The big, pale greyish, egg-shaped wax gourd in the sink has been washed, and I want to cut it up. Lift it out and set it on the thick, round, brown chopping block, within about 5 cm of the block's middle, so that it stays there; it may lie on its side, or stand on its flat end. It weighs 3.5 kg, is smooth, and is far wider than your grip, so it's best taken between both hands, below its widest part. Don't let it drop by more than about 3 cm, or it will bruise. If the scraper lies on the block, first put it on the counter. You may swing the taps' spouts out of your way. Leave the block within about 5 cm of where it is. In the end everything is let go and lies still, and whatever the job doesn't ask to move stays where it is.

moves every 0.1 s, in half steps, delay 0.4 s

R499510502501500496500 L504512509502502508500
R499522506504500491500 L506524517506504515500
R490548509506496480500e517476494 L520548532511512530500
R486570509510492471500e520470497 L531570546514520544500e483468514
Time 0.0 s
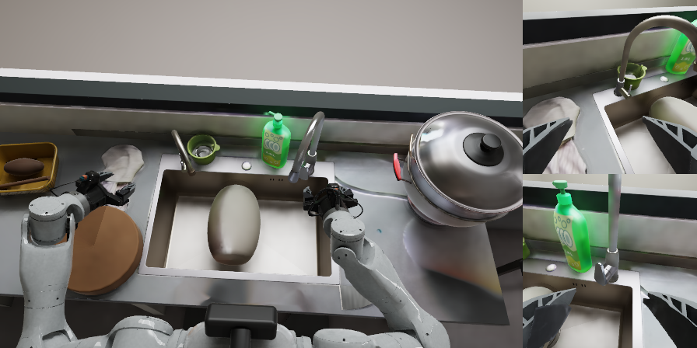C562 R545745369493557582600499509079e597741265 L395746375537558573590496457079e376735254

R477582505513482460500 L552582547521530553500e480462521
R467588498516478455500 L560586545524536560500
R456582490518472455500 L570578535528540559500
R451574485520466454500 L572564528532544556500
R454558486525462451500 L571552520531548554500
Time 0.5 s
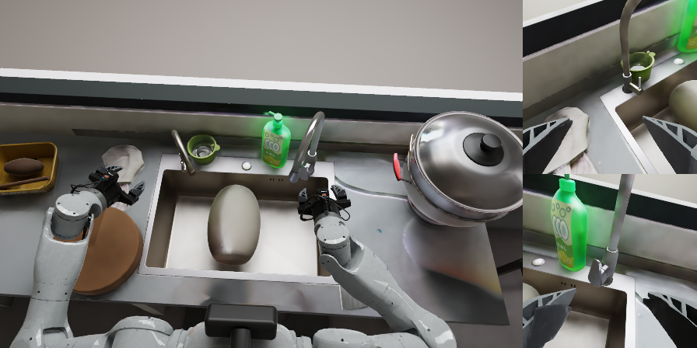C562 R542755372500548588596476513079e599739264 L401758386528557577579532448079e374732257

R453550484525460451500 L567540515533550552500
R458540485529456448500 L560530511535550551500
R460532487533454447500 L555526506537550551500
R469530489532454445500 L544520502535552551500
R473526492534454443500 L536518498533552552500
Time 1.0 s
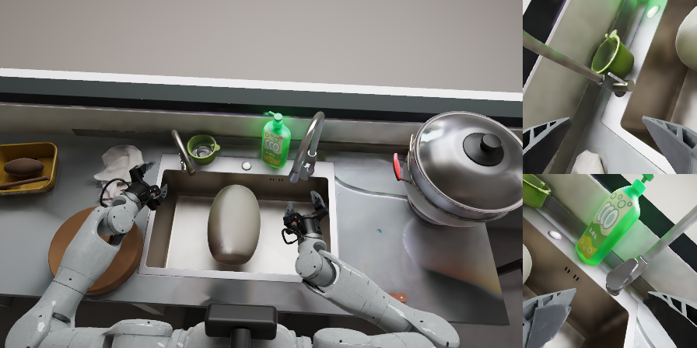C562 R530770370487527596569433528079e601736264 L418772393533548582523580444079e374730264

R485524497537454438500 L524514496532550550500
R490524500539454437500 L519516493530550550500
R497520507539456437500 L511516495528548551500
R502520508539456437500 L507514496526548551500
R505518511541456437500 L506514492526548549500
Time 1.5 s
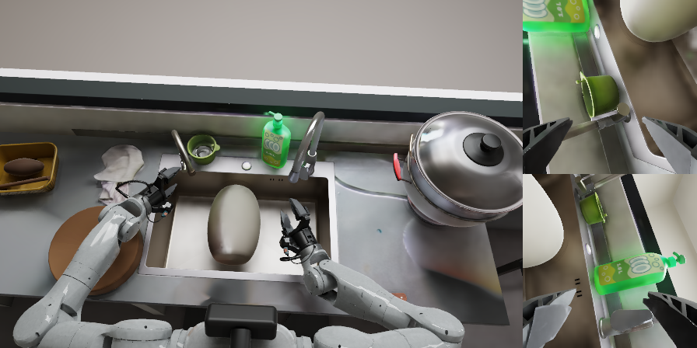C562 R520774367457511589518404520079e603731266 L429777393549542577464590475079e375732269

R507518513541458437500 L508514492526548547500
R503516512539456439500 L513516487524550548500
R496516509540454441500 L519516483521552546500
R489516507541450445500 L527518477521556544500
R484520502541448445500 L534520471518558543500
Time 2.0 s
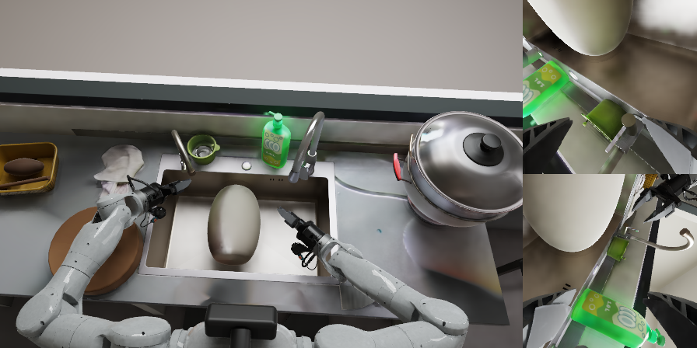C562 R517781366426517565457414473079e603726271 L433782390561551561423557529079e376730275

R481524498539446446500 L538524460516562543500
R477526491537442446500 L540528450516568543500
R484530492536440444500 L533532441512572542500
R490534492534440443500 L526534434508572543500
R502528501528452452500 L508530445507560539500
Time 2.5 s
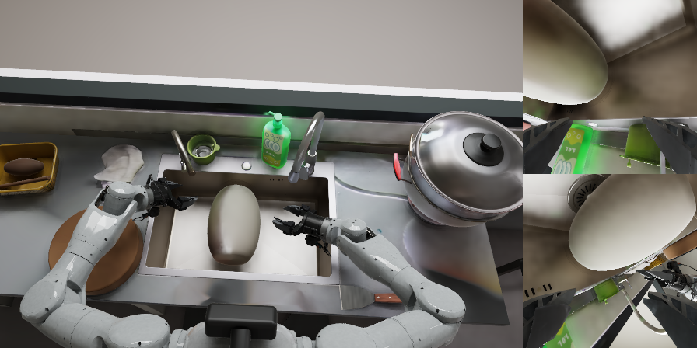C562 R513788364416542535449461424079e601723280 L439788382561570538437514576079e377727282

R508522506521460460500 L499524453504550534500
R512516507514474470500 L493516471501532522500
R506504509508486484500 L498508484501520512500
R507502504504494493500 L496504493501510506500
R503502503 L503500497e499488504
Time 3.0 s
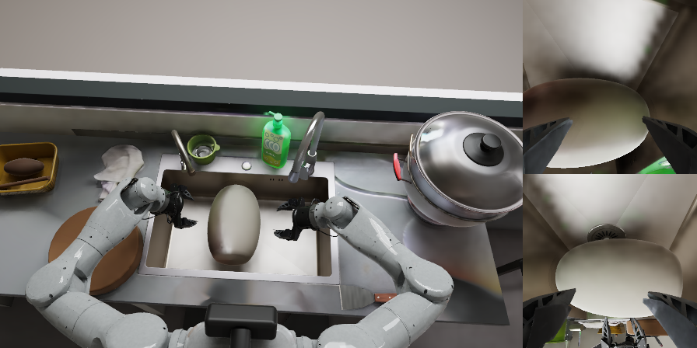C562 R512798361433573512486503401079e596720291 L442797367545589511490493599079e379724289

Le499490502
hold
hold
hold
hold
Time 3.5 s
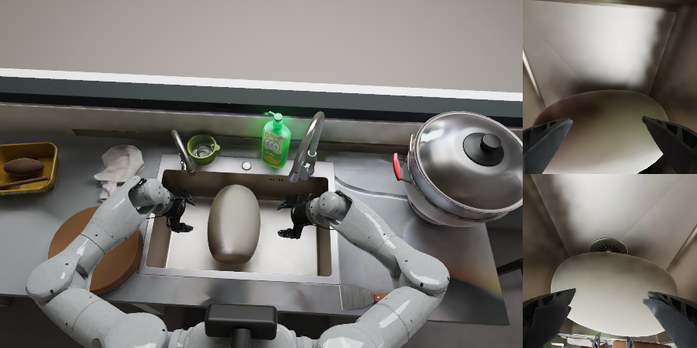C562 R513798362437577510492507401079e594718295 L442798365541591508499492600079e380722291

hold
R497510503 L502510501
R491520506 L507522504
R481544508499500502500 L514544509
R475560514 L517560512
R483546506 L512544507e516500523
R481544507499500504500 L512544507498500499500e516498523
R476556512501500506500 L512554516500500498500
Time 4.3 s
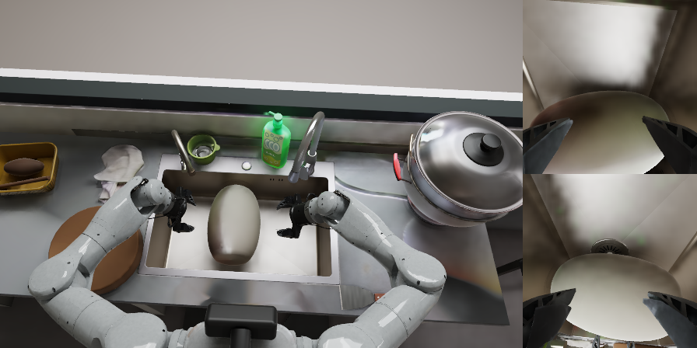C562 R512801364437577511493508401079e592719296 L443801366541591508499491600079e381723292

R475560506 L515556511499500496500
R472558504499500504500 L515556505498500492500
R472554504499500506500 L517554504500498490500
R480546501 L513546501498498492500
R482536500499502504500 L511536502498498490500e518508514
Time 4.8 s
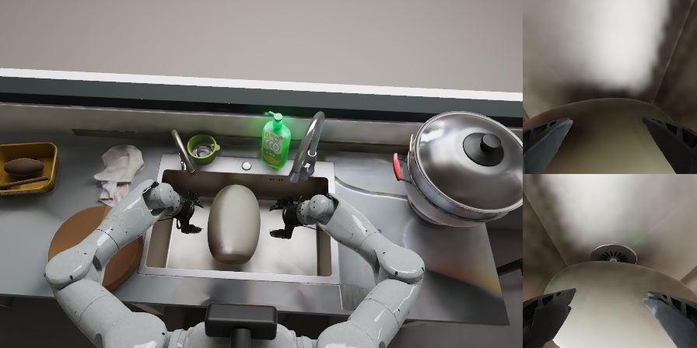C562 R505815367435575511493508401079e583727301 L448815369543590508500492600079e387727298

R480530503 L511530504500498490500e515504513
R484528500 L504528501499500494500
R485520499499500502500 L507520503499500494500
R489516498 L506518499499500494500
R491514498 L506514499
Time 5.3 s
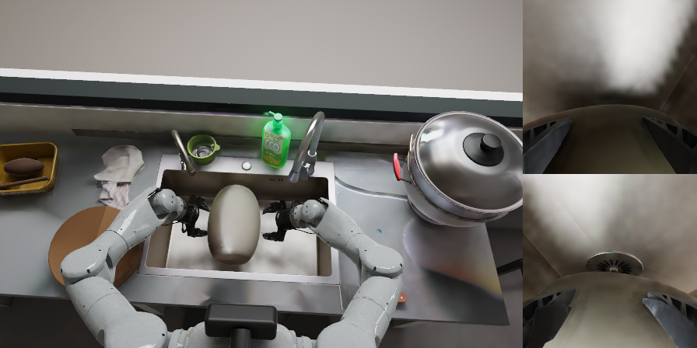C562 R500825368432572511493508401079e576734304 L452825369551586507499492600079e391731300

R491510498 L506512501499498496500
R494510499499502502500 L507510503501498494500
R494510499 L504508501
R494510499 L504508501500500498500
R492508500 L507508503501500496500
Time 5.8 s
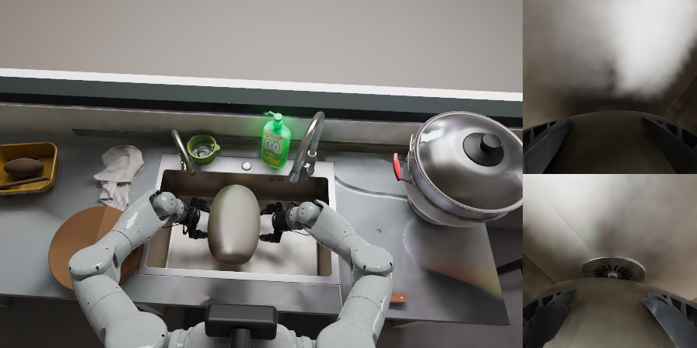C562 R497829368431572510493507401079e571737305 L454829369555583506499493600079e394734302

R496504499 L504506501
hold
hold
hold
hold
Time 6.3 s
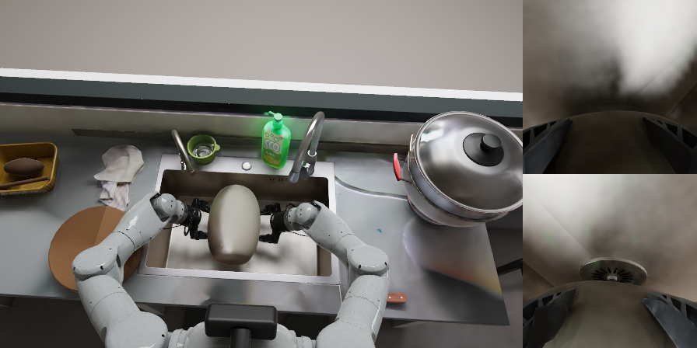C562 R495831368430571510492507401079e569738305 L456831369558581507499493600079e395735302

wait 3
R492500500 L506500501
R480500501 L516500500
R473496500501498504500 L525496500
R469490501501498506500 L533492499501502494500
R467482501502498508500 L536484498500502492500
R465476500502498510500 L538480497500502490500
R461470501503498512500 L541474499501504487500
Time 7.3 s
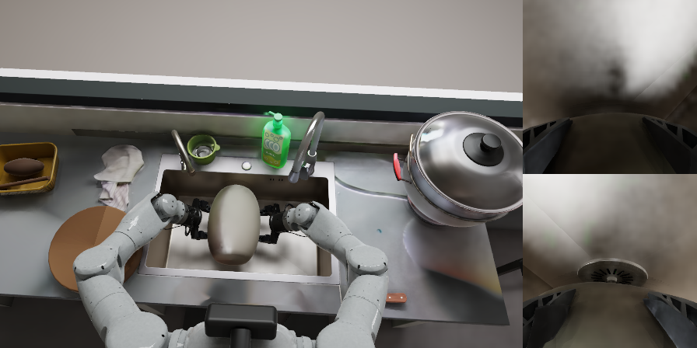C562 R495832368431572511491506401079e569738305 L456832370557581507497493600079e396736302

R459466501503498514500 L543470498503506487500
R455458500503496514500 L545464500503504487500
R451452499504496516500 L548460501503504487500
R451442503504496516500 L546452504505504485500
R448430506504496518500 L546442506505504485500
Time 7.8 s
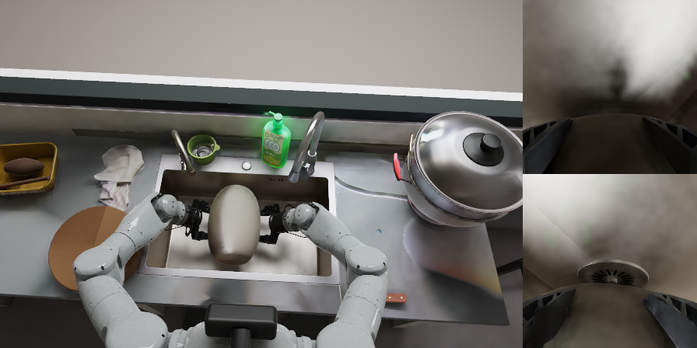C562 R495832368431571512490507401079e569739305 L456832369558581508496494600079e395736301

R449428510506496517500 L547440509507506484500
R449432510506496515500 L550442511507506484500
R449438510506496515500 L550448511507506484500
R447442510506496515500 L549452509507506484500
R447448508506496515500 L549456509507506484500
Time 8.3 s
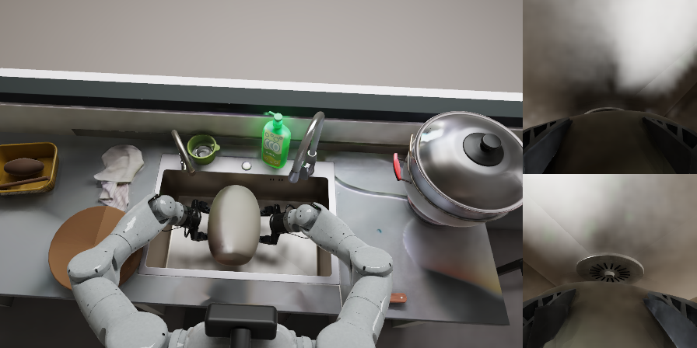C562 R495829367430570511490506401079e572737304 L456828368560580508495494600079e393735300

R448450508506496515500 L549460509505506485500
R448452508506496515500 L551462507505506486500
R447452508506494515500 L551464507505506486500
R447452508506494515500 L549464507505506486500
R447452508506494515500 L549464507503506487500
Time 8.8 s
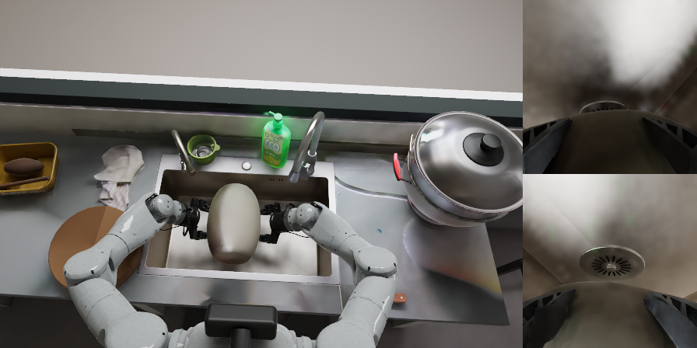C562 R495827367430570512490507401079e574736304 L456826368562578509495493600079e392734299

R447452508506494515500 L549464507503506487500
R447452508506496515500 L549464507506506488500
R447452508506496515500 L549464509506506488500
R447452508506494515500 L551464507506506488500
R447452508506494515500 L551464507505506486500
R447452508506494515500 L551464507505506486500
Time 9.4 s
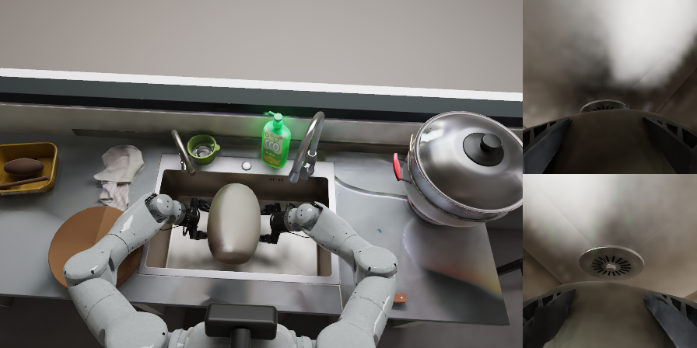C562 R495826367430570512490507401079e574736304 L456826368562578509495493600079e392734299

R447452508506494515500 L549464507505506486500
R447452508506494515500 L549464507505506486500
R447450508506494515500 L549462507505506486500
R447446508506494515500 L551458507503506487500
R448436506506494515500 L551448507503506487500
R448428506506496515500 L551438507505506486500
R448416508506496515500 L551426508507506486500
R450408506504496516500 L553418506505506486500
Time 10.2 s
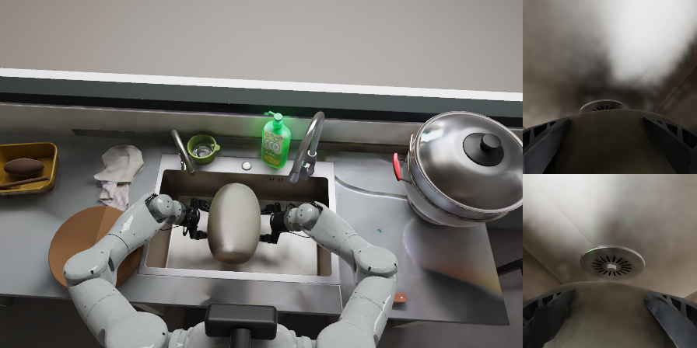C562 R495826367430570512490507401079e574736304 L456825368562578509495493600079e391734299

R452396505506494517500 L552410504505506486500
R452390505506494517500 L554404504507506484500
R453386501506494517500 L553400500507506484500
R452386499506492517500 L552398496505506485500
R456386496506492515500 L553398492505506485500
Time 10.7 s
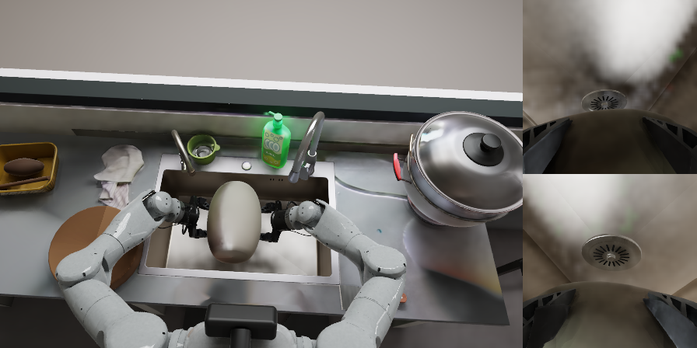C562 R496819367430570512489507401079e578732303 L457818368562578509495493600079e388731298

R455386494508492515500 L553400490507506484500
R456386488508490517500 L552402486507506486500
R458386485506490517500 L551402482507506486500
R457388483506490517500 L550402478507506484500
R458390479508490517500 L548402476507506484500
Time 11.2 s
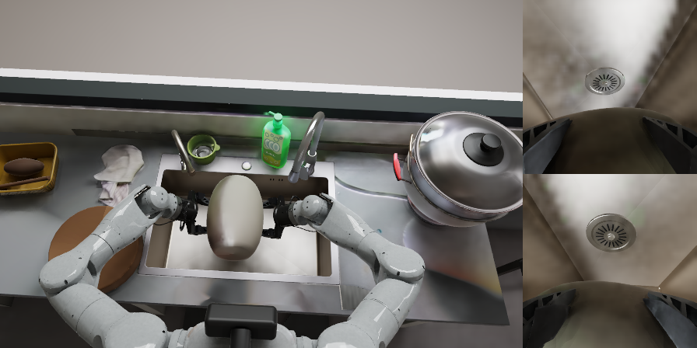C562 R497804365430570512490507401079e586725301 L458803366564576510493493600079e383725294

R459394475508488515500 L547404471507506486500
R458394471506488515500 L544406467507504486500
R453396468506488515500 L537412465507504488500
R452400464508488515500 L534414461508504490500
R450402460508486515500 L527418457508504490500
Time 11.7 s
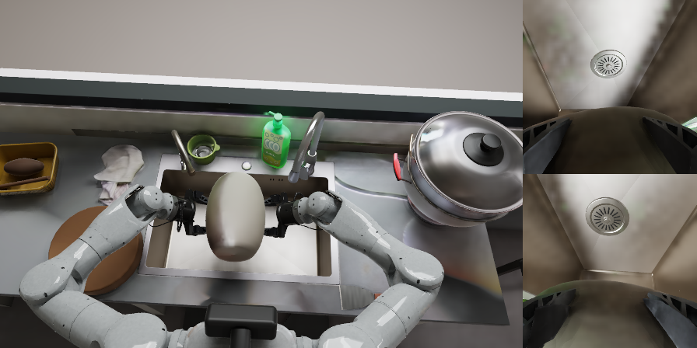C562 R498790361428569511492507401079e592718296 L460789361566574512490492599079e377719288

R447406459506486515500 L522420456507504488500
R440412456506486515500 L514428454506504490500
R436418455505486513500 L507432453506504490500
R430424455505486513500 L500438455506504492500
R426428458507486513500 L494442458506504492500
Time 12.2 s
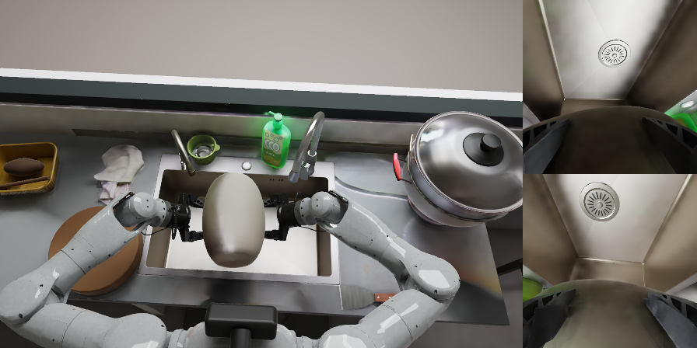C562 R496775353427567509496508400080e597713292 L458775352566573517485491598079e371711276

R423436461507486513500 L489446462506504490500
R419440461505484513500 L485452464506504490500
R416442464505484511500 L480458466506504492500
R412444467505486511500 L478462468506502492500
R411446470505486513500 L477468473504502493500
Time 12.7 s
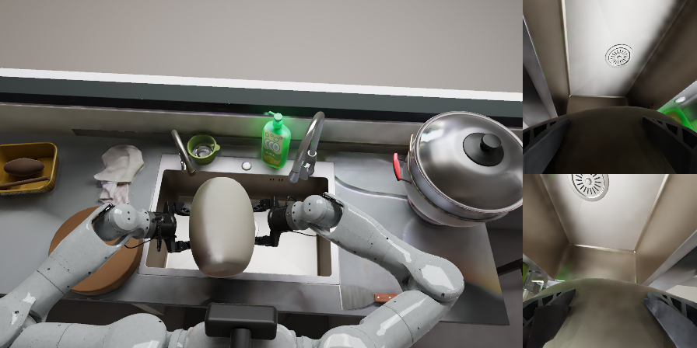C562 R488768346425566506500509400080e597711292 L450767343566573520482490598079e368703263

R412448474505486513500 L478470474504502493500
R412448475505484513500 L476472477504502493500
R411448478505484513500 L473472480504502493500e509464467
R411450480505486513500 L472472484504502491500e510466473
R411450480503486514500 L470474486504502493500
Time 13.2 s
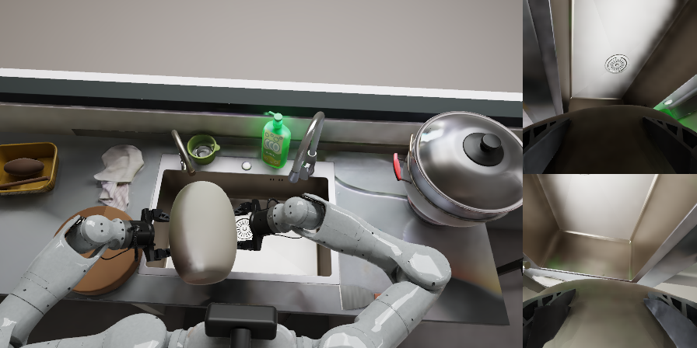C562 R475764341425566503505510401080e591712299 L436763337565572524477488597079e368695249

R413452481503486514500 L471478488504500493500
R412452484505488513500 L471478490504500493500
R412452486505488511500 L470480493504500493500
R411452488505488513500 L468480495504500493500
R411452488503488514500 L469480497504500493500
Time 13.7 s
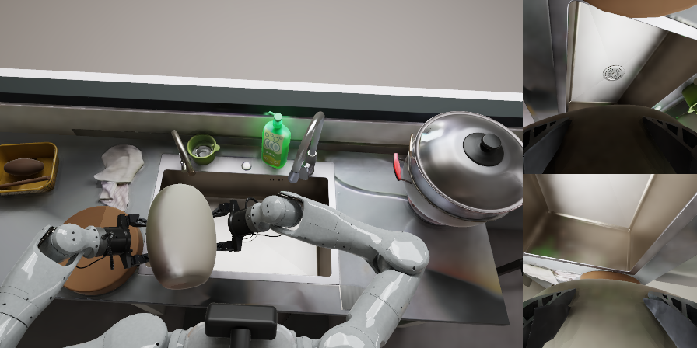C562 R459762339424564499511511401080e581714308 L421761333563572528473487595079e370687241

R413454488503488514500 L469480499504500493500e504484499
R413454490503488514500 L467482501504500493500e503484503
R411454490503490512500 L466482502505500495500
R411454488503490512500 L466482504505502495500
R413454488503490514500 L468482505505502495500
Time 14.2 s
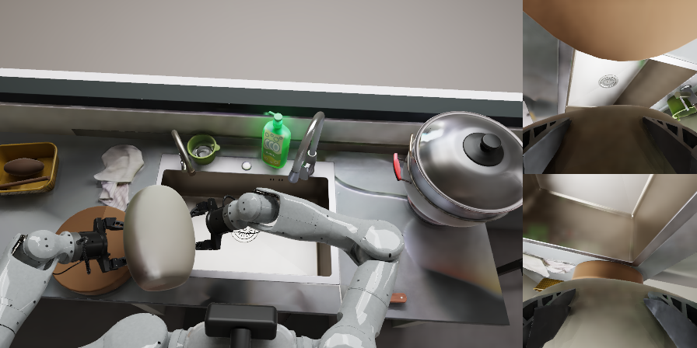C562 R444761339423564495516512402080e569715315 L406760330562572531469486594079e372685237

R413456490503490514500 L469484507505500495500
R411456490503490512500 L469484507504500493500
R411456490503490512500 L467486510504502493500
R411454490501492514500 L468488512505502495500
R413456490501492514500 L468488512507502494500e495500522
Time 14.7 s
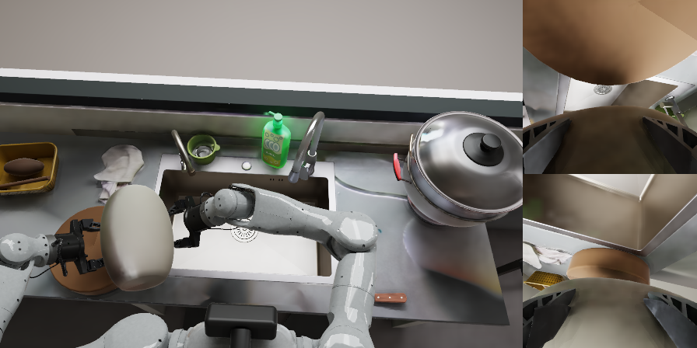C562 R427761340423563492520513403080e552714320 L389759329559573534465485593079e372683238

R413456490501492514500 L468488514507502494500e494500526
R411456490501494512500 L466488514505504495500
R411458488501494512500 L467488516505504495500
R411460490501494514500 L467490516505504495500
R415462489501494512500 L469490518507504494500
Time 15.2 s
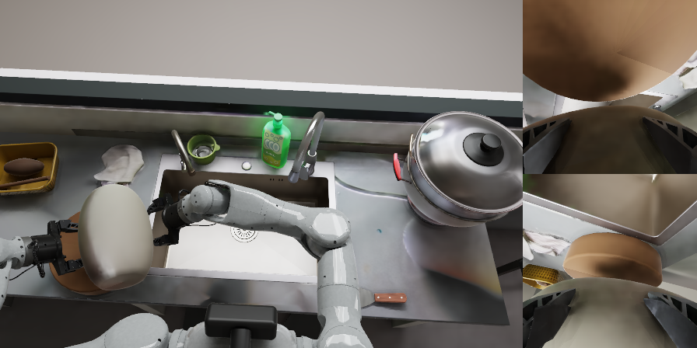C562 R413761341423563491523514404080e538714322 L376760329558573536463485592079e371684241

R419466488501496512500 L474496519507506494500
R425468487499496513500 L477498518507506494500
R435476486499496513500 L486504518505506495500e496516534
R441480485499496513500 L492508516505504495500e497514531
R455476484499496513500 L505504513505504495500
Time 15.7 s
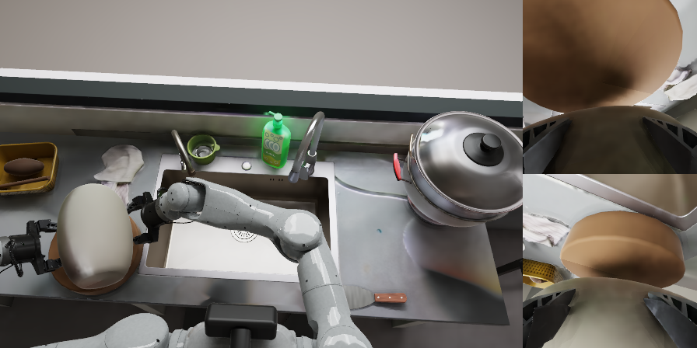C562 R396763343423563490525515404080e520713320 L359762330557574536462485591079e369689248

R460476481499496513500 L511504510505504495500
R463480482499496513500 L513504511505506495500
R462480480499496513500 L513508511505506495500
R467478481498496511500 L515506511505506495500
R469474481498496511500 L519502510503504495500
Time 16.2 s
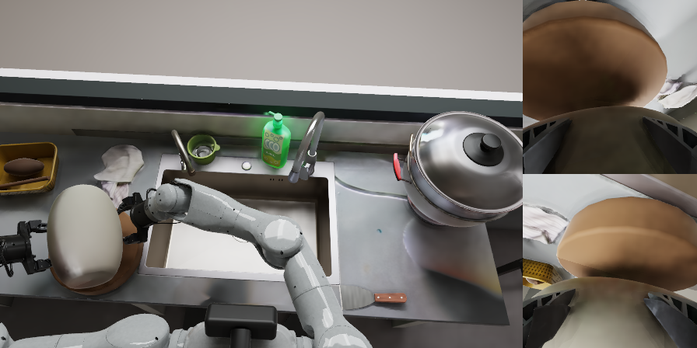C562 R390766344423563490525515404081e511714316 L353765331557573537462484591079e368693254

R471474480499496513500 L519500510505504495500
R471474482499496513500 L519500512505504495500
R471474482498498511500 L519500512505504495500
R471476482498498511500 L521500511505504495500
R473476482498498511500 L521502511505504495500
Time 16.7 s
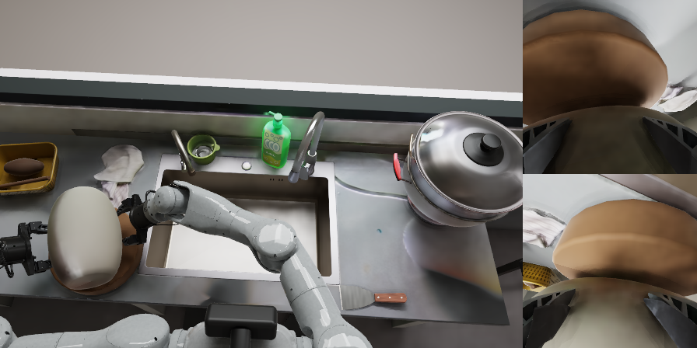C562 R389770344423563489525515404081e508715315 L352769331557573536462485591079e367695255

R475476481500496510500 L524500513503506493500
R477476481500496508500 L523498511503506493500
R479476480500496508500 L523494511503506495500
R477476481497496507500 L523494511505506495500
R477476481497496507500 L523494511505504495500
